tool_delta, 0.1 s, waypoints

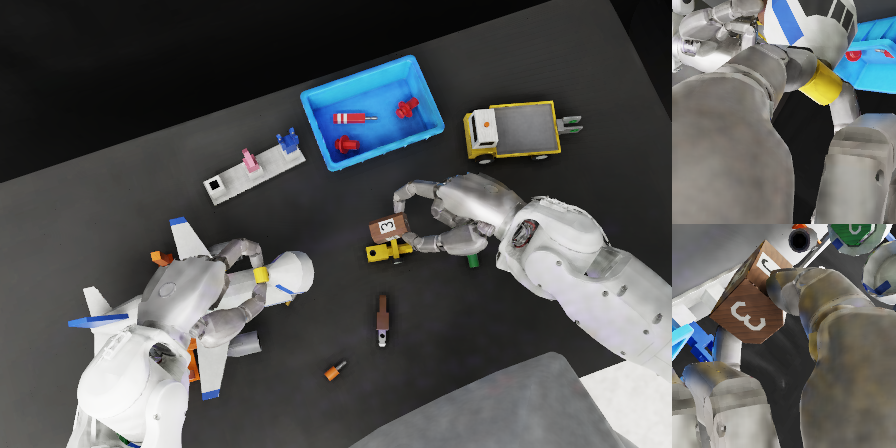R 100 903 187, -74 64 -20, 20 -6 -98, 27, tips -42 -82 195, -40 -118 196, -19 -80 96, 0 -82 92, 20 -87 81. L -96 815 100, 62 77 19, -29 0 96, 14, tips -39 89 192, -39 113 195, -17 78 100, 1 80 93, 21 83 84. Camera 998, 0 98 20, 100 0 0

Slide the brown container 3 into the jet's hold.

R442543583498463495473l500500500 L499500500500501500495t499499501i500500500m500500500
